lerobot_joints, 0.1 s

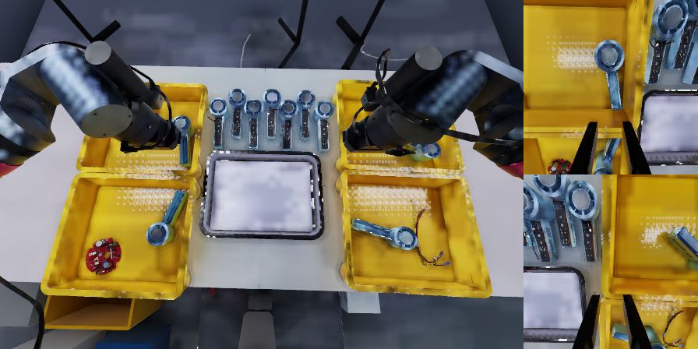R joints -47 -61 37 -106 -54 80 -42, 366 -252 132, 15 1 -99, 2 -100 0, 28. L joints -45 58 -34 -107 52 85 42, 358 245 132, 13 0 -99, 1 -100 0, 29. Camera 137 -11 622, 28 1 -96, 3 -100 0
{"right_j1.pos": -46.5, "right_j2.pos": -61.1, "right_j3.pos": 37.0, "right_j4.pos": -106.1, "right_j5.pos": -54.1, "right_j6.pos": 80.0, "right_j7.pos": -42.4, "right_grip.pos": 61, "left_j1.pos": -44.7, "left_j2.pos": 58.1, "left_j3.pos": -33.9, "left_j4.pos": -107.4, "left_j5.pos": 51.6, "left_j6.pos": 84.6, "left_j7.pos": 41.8, "left_grip.pos": 64}

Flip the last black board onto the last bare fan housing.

{"done": true}
